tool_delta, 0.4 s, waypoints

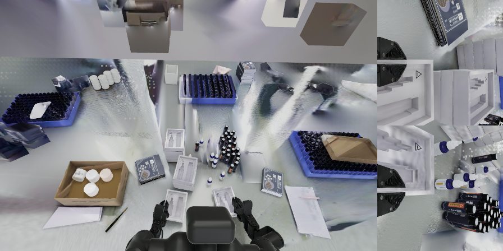R 344 1215 400, -15 57 81, 98 0 19, 8. L -106 1197 367, 12 55 83, 99 1 -15, 9. Camera 1296, 3 77 64, 100 -3 0

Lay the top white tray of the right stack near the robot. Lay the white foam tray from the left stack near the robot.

R467500512500499501496 L464517536501496499495
